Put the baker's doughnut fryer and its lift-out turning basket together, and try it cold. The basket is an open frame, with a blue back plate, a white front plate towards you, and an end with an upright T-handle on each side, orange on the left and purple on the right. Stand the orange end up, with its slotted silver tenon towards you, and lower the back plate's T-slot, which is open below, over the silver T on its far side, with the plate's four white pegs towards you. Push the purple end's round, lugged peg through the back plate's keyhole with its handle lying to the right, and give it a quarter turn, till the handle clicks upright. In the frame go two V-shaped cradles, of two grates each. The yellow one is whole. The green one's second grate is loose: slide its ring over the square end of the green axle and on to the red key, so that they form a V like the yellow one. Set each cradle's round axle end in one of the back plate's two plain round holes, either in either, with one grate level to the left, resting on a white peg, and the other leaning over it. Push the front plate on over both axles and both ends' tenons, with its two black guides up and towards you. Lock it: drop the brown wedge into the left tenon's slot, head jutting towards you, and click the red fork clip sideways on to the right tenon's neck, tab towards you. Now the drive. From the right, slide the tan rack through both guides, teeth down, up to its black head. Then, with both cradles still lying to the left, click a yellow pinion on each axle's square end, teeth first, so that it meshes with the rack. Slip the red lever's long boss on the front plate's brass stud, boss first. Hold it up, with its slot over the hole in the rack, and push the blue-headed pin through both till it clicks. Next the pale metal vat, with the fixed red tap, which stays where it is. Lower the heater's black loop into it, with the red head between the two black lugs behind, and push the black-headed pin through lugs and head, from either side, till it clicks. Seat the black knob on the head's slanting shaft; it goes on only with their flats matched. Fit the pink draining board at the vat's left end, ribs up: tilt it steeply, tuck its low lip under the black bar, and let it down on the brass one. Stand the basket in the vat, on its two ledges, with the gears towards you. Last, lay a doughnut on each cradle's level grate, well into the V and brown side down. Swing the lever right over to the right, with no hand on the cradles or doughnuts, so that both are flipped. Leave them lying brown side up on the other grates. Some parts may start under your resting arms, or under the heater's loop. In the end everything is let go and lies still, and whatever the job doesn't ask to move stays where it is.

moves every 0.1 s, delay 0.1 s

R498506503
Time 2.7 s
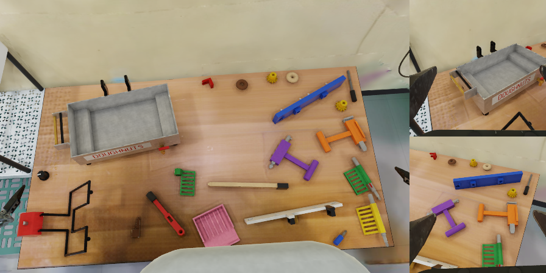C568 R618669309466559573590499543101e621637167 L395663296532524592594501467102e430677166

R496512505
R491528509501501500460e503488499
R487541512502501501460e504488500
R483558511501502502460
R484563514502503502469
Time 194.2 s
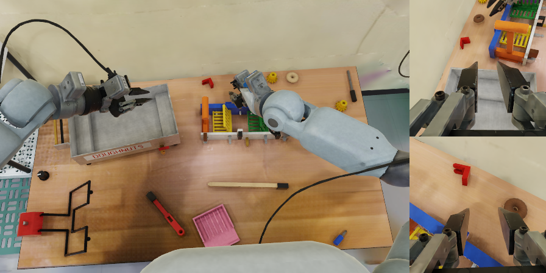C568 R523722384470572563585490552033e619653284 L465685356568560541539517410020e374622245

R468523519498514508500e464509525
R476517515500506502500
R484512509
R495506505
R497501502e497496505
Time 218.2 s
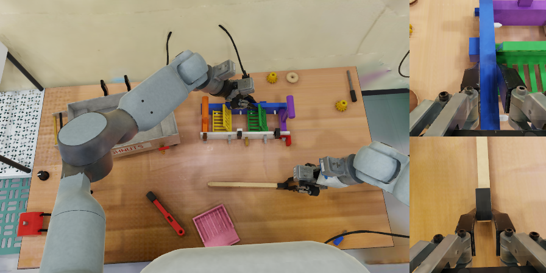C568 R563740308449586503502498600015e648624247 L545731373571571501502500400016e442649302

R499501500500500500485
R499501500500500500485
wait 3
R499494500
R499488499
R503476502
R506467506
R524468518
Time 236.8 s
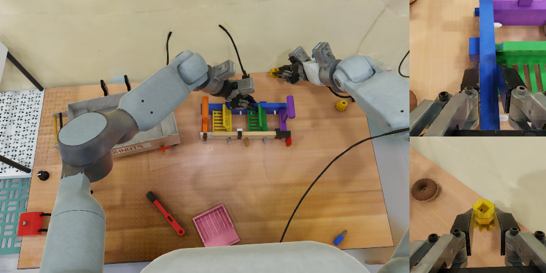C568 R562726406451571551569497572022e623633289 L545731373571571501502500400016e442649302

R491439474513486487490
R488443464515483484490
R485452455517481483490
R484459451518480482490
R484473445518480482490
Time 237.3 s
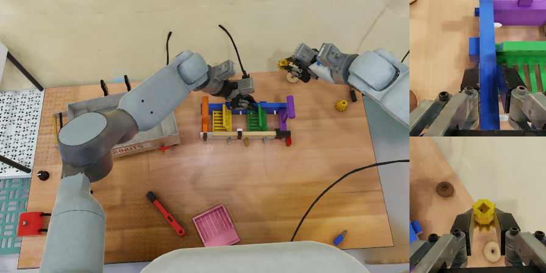C568 R561699392457569558542459581022e637619274 L545731373571571501502500400016e442649302

R484480444518480482490
R484493443517480482490
R483498444517480482490
R484509444517480481490
R485514445517480481490
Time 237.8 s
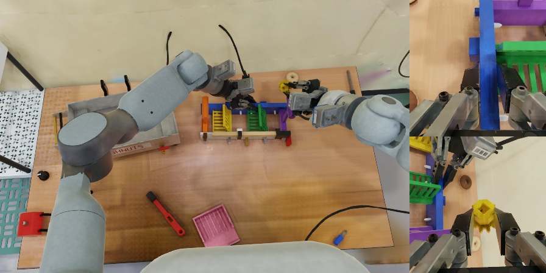C568 R557692366459562567494425566022e646615254 L545731373571571501502500400016e442649302

R486526445516481482490
R487532447516481482490
R488545451515481482490
R490552457515482482490
R494560466513485484490
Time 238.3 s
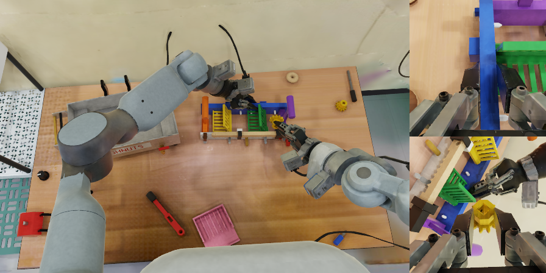C568 R552706342454552572448419526022e648617245 L545731373571571501502500400016e442649302

R496563475511487486490
R500555487507491489490e488517541
R502545494504494493490e488516533
R502529500504496495490
R503523500502498496490
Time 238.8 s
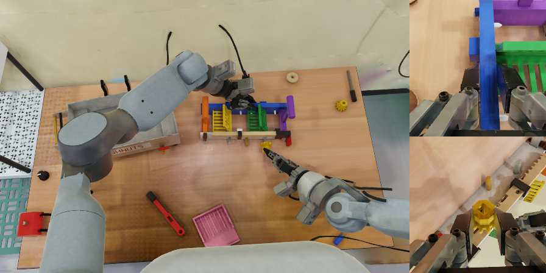C568 R549731334450549572431427502022e644624261 L545731373571571501502500400016e442649302

R502512500
R502504500
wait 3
R501500501
R501500503499499500490
R501500504
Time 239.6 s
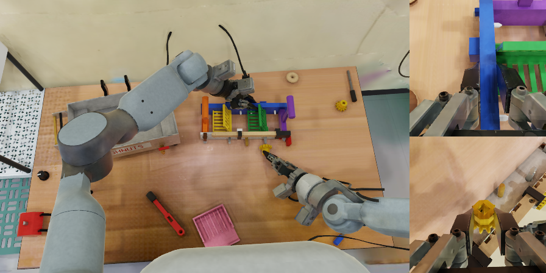C568 R550735334450550571430429500022e642627264 L545731373571571501502500400016e442649302

R502499505
R501499506e502504493
R501499506e502505493
R502500504
R501500504
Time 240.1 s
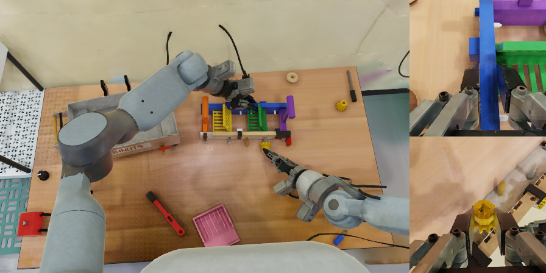C568 R550735336450550571430429500022e642628262 L545731373571571501502500400016e442649302

R501500504
R501500504
R500500502
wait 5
R499500502
R500500504
R500500505
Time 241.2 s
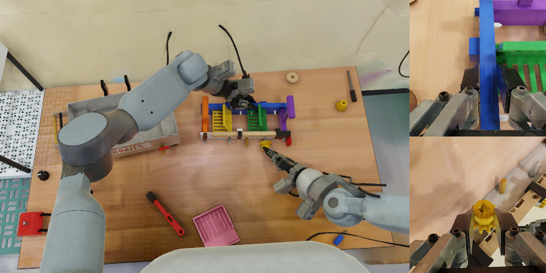C568 R550735338450550571430429500022e642628263 L545731373571571501502500400016e442649302

R500499505e501504495
R500499504e502504494
R500500504
R500500504
R500500504
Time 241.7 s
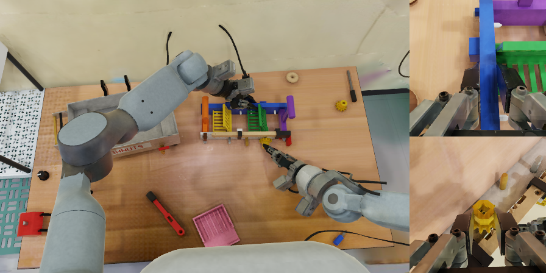C568 R550735340450550571430429500022e642629262 L545731373571571501502500400016e442649302

R500500503
R500499504
R500499505
R500499506e501504496
R501499506e501504496
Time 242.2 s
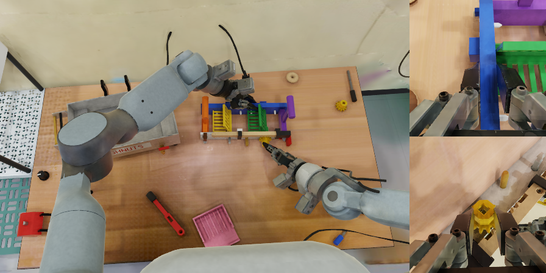C568 R550735342450550570430429500022e642629262 L545731373571571501502500400016e442649302

R500499504
R500500502
R500500502
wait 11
R500499503
R500499504
R500499504
R500499504
R500499503
R500499503
R500499503
R500499503
R500499503
R500499503
R500499503
R500499503
R500499503
R500499503
R500499503
R500499502
R500500500
R500500500500500500523
R500500500500500500523
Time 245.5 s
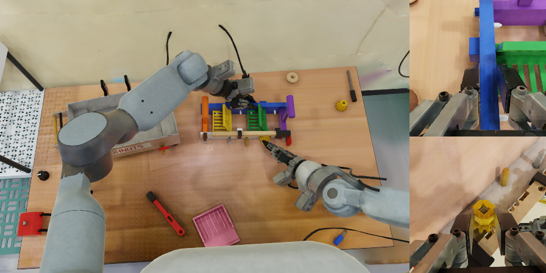C568 R550735343450550570430429500023e642630262 L545731373571571502502500400016e442649302

R500500500500500500519
R500500500500500500506
hold
hold
R503497496
R506494491
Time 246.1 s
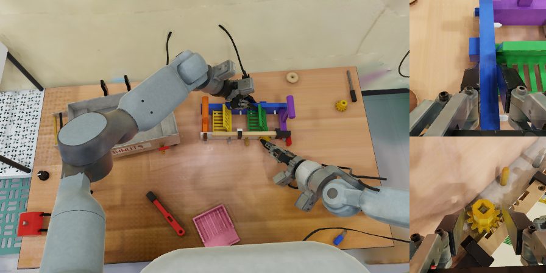C568 R550735343450550570430429500043e643629261 L545731373571571501502500400016e442649302

R512488483
R514484476
R525483480496504505500
R533483486493508509500
R543485498489514513500
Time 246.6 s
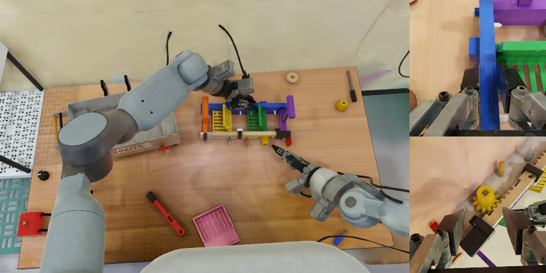C568 R560728336450551570433426506043e647623249 L545731373571571501502500400016e442649302

R545486506486517518500
R542487511486519519500
R541491513486520518500
R535493513486519519500
R535494514486519519500
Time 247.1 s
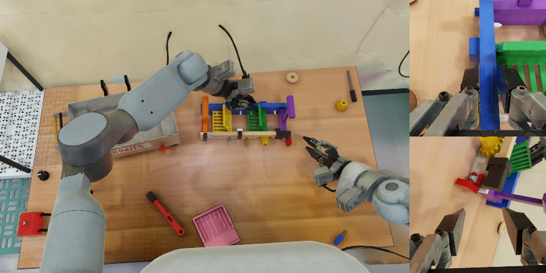C568 R580723339456555571469417545043e650616235 L545731373571571501502500400016e442649302

R535495515485519518500
R534496515485519518500
R532496516486519518500
R532497516486518518500
R532497517485518518500
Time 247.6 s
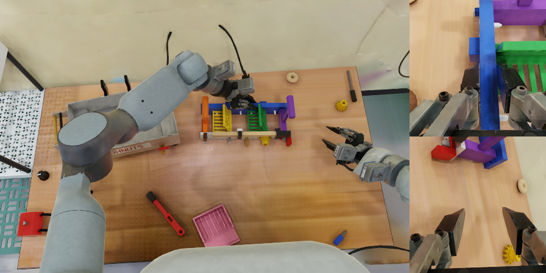C568 R595722346461562568518432572043e650615233 L545731373571571501502500400016e442649302

R533498519485519518500
R533499521486519518500
R535501522485519518500
R537503525485519518500
R539504529485520518500
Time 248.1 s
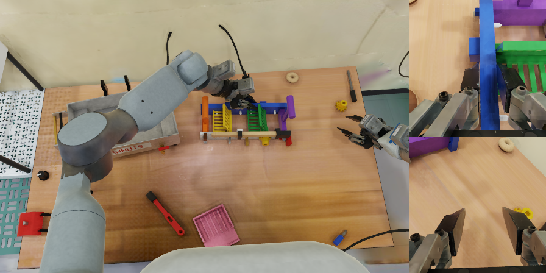C568 R610722356460567562561470573043e649616238 L545731373571571501502500400016e442649302

R538509530487517515500
R536512532489515512500
R526513524493510507500
R517511515496505503500
R508508505
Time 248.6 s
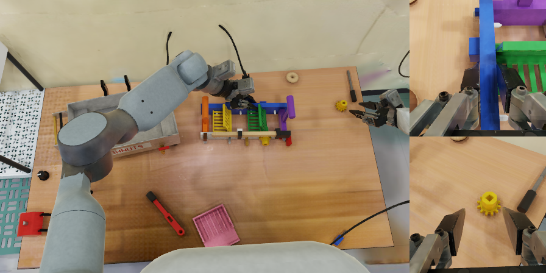C568 R623726370459570558581499558043e647621252 L545731373571571501502500400016e442649302

R504504501
R502502499
hold
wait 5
R498504503
R496507506
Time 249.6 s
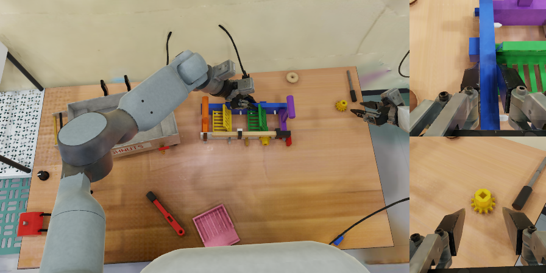C568 R624727371459571558582501557043e646622255 L545731373571571501502500400016e442649302

R493512510
R492516513
R493516512
R495514510
R498511508
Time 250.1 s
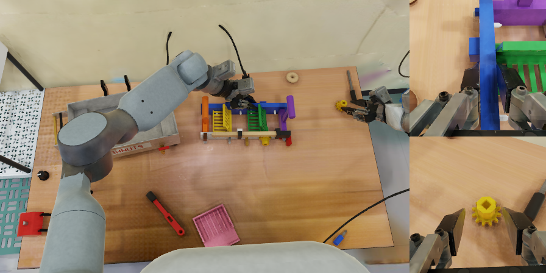C568 R620733377459570558582501557043e643625261 L545731373571571501502500400016e442649302

R498509507
R499505505
R500503503
R501501501501501500460
R501500501501501500460
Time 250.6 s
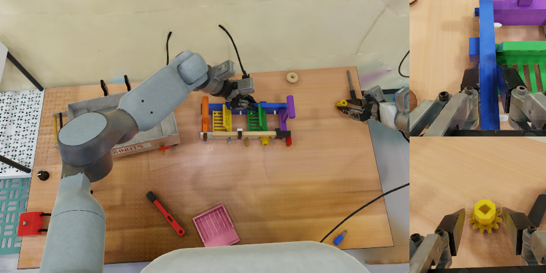C568 R619737379459571558582501557037e641628265 L545731373571571501502500400016e442649302

R500500500500500500469
R500499500500500500479
R500499500500500500479
R501499500500500499479
R501492500
R501486500
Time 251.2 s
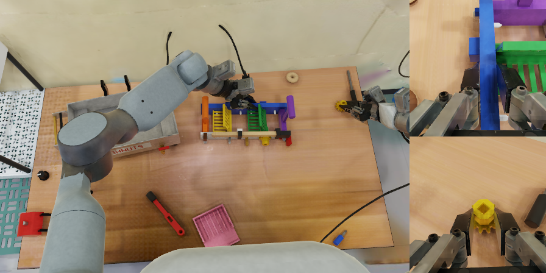C568 R619737379460571558582500557022e642627264 L545731373571571501502500400016e442649302

R499472501
R496463500502499499490
R487449497506494495490
R478442492508491492490
R465440487511488489490
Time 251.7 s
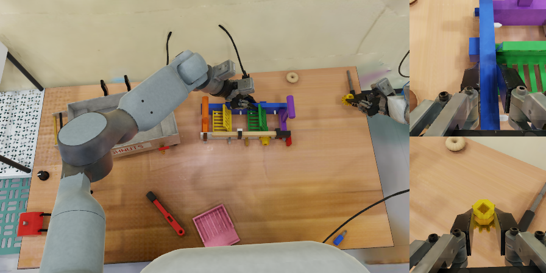C568 R618721377462571559579493561022e646621255 L545731373571571501502500400016e442649302

R456443483513485487490
R447451477514482485490
R444457474515481483490
R438469470515480482490
R436476469516479482490
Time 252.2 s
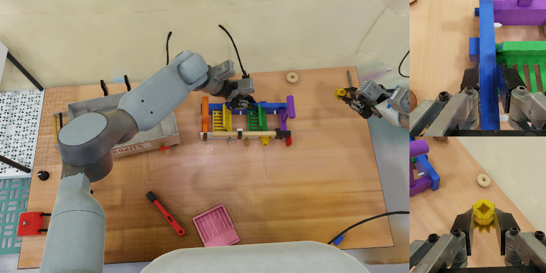C568 R598697366464567565552456573022e650615237 L545731373571571501502500400016e442649302

R436486468516478481490
R439492468516479481490
R439502467515479481490
R440507467515479481490
R440515468515479481490
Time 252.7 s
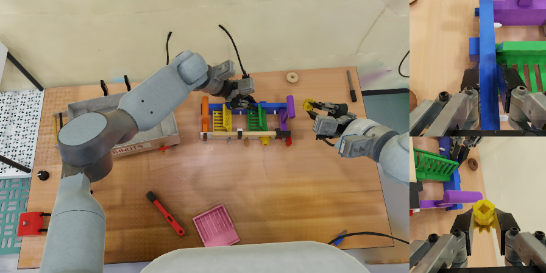C568 R570692352462559571502424564022e650615232 L545731373571571501502500400016e442649302

R440519469515479481490
R441527471514479481490
R442532472514479481490
R446540476513481482490
R449546479512483484490e478524569
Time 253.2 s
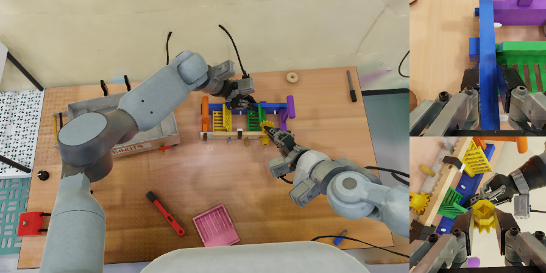C568 R541704339455552573453417530022e647621250 L545731373571571501502500400016e442649302

R458553486510485485490e472529566
R466556491509487486490
R478550499507492490490
R486542502504495494490
R494528505503497496490
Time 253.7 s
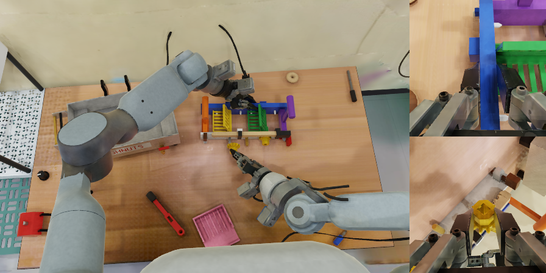C568 R522728333450550571432427503022e634637274 L545731373571571501502500400016e442649302

R496520505502498497490
R499509504e499511495
R500502502e502507493
hold
hold
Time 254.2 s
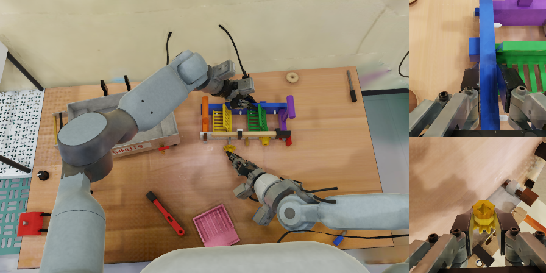C568 R521735334450550571429429500022e632645274 L545731373571571501502500400016e442649302

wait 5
Re504508487
Re508516475
Re507519470
Re506519470
Re504519469
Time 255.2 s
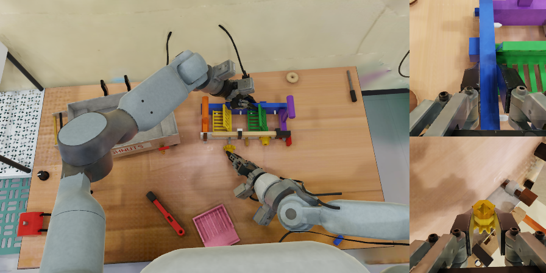C568 R521735334449549571429429499022e634650265 L545731373571571501502500400016e442649302

Re502520469
Re500520468
Re499520469
Re496520469
Re494520469
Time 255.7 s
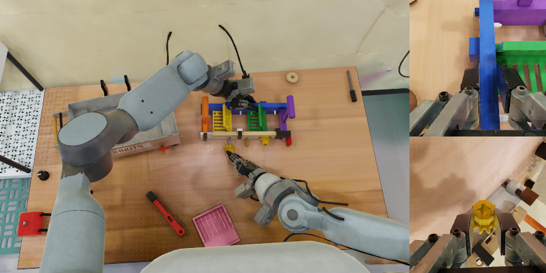C568 R521735334450549571429430499022e635660250 L545731373571571501502500400016e442649302

Re493520470
Re491519470
Re490517473
hold
hold
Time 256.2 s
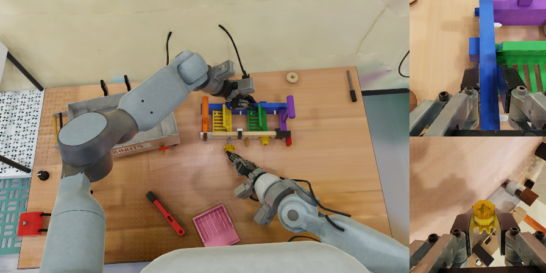C568 R521735334450550571429429499022e632668236 L545731373571571501502500400016e442649302

hold
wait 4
R500500501499500501490
R500499502498499501490
R500499504
R501498507
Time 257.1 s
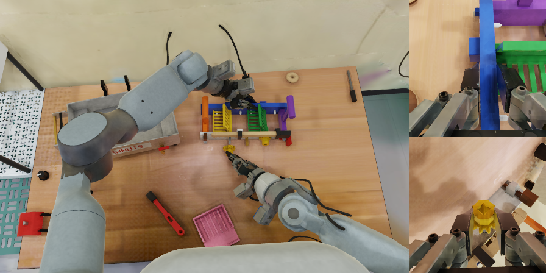C568 R521735335449550570430429500022e632669235 L545731373571571501502500400016e442649302

R501499505
R500499505
R500499505
R500499505
R501499504
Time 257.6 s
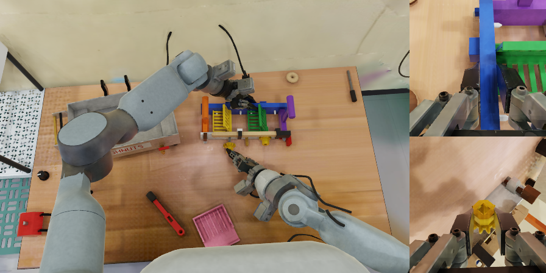C568 R521735336449550570430429500022e631669236 L545731373571571501502500400016e442649302

R500499504
R500499503
R500499503
R500499503
R500499502
R501499502
R501499502
R501499502
R500499502
R500499502
R501499502
R501499502
R501499502
R501499502
R501499501
hold
R500499502
R501499504
R501499506
R501499508
